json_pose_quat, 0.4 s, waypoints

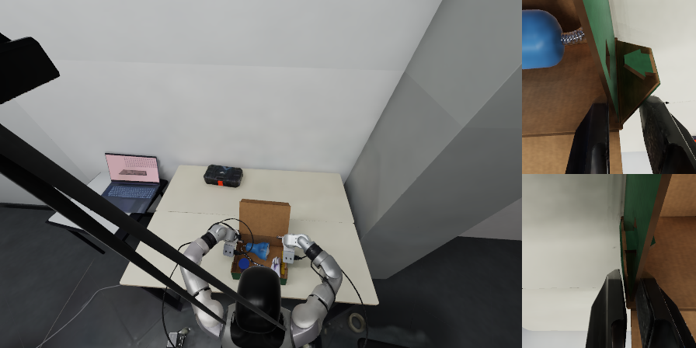R 358 -125 92, 37 -4 -93, 6 100 -1, 9. L 372 128 94, 39 -7 -92, 21 98 1, 20. Camera -79 -15 1034, 69 4 -72, 5 -100 0
{"right": {"position": [0.358, -0.125, 0.092], "rotation": [0.189, 0.029, 0.981, -0.013], "gripper": 0.009}, "left": {"position": [0.372, 0.128, 0.094], "rotation": [0.201, 0.104, 0.974, -0.015], "gripper": 0.020}}

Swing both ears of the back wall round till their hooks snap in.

{"right": {"position": [0.355, -0.123, 0.089], "rotation": [0.182, 0.025, 0.983, -0.009], "gripper": 0.007}, "left": {"position": [0.364, 0.127, 0.090], "rotation": [0.193, 0.037, 0.980, -0.008], "gripper": 0.012}}
